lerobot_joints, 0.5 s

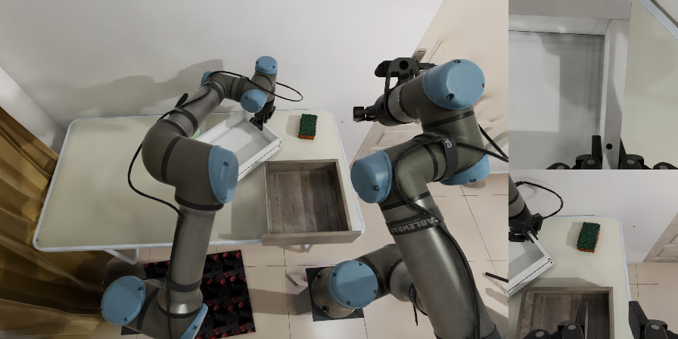R joints -74 -54 -110 -77 84 16, 373 -358 440, 51 1 -86, -2 -100 -3, 39. L joints -113 -137 -63 -74 91 -65, 653 -111 59, -3 4 -100, 67 -74 -6, 12. Camera -84 -40 1028, 48 -2 -88, -6 -100 -1
{"right_j1.pos": -73.7, "right_j2.pos": -53.5, "right_j3.pos": -110.5, "right_j4.pos": -77.3, "right_j5.pos": 83.7, "right_j6.pos": 16.1, "right_grip.pos": 45, "left_j1.pos": -112.6, "left_j2.pos": -136.8, "left_j3.pos": -62.9, "left_j4.pos": -74.5, "left_j5.pos": 90.7, "left_j6.pos": -65.0, "left_grip.pos": 14}

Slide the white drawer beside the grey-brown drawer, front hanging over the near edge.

{"right_j1.pos": -73.7, "right_j2.pos": -53.5, "right_j3.pos": -110.5, "right_j4.pos": -77.3, "right_j5.pos": 83.7, "right_j6.pos": 16.1, "right_grip.pos": 44, "left_j1.pos": -110.3, "left_j2.pos": -132.9, "left_j3.pos": -69.7, "left_j4.pos": -71.3, "left_j5.pos": 90.2, "left_j6.pos": -67.8, "left_grip.pos": 0}
